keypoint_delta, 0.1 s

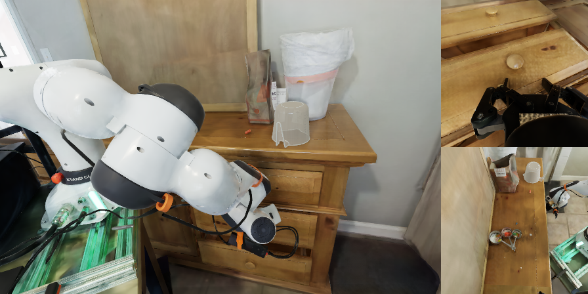R 48 689 676, -6 62 78, -89 -39 24, 87. Camera 352, -5 46 89, 99 10 0

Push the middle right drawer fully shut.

R506507513508504494501501501
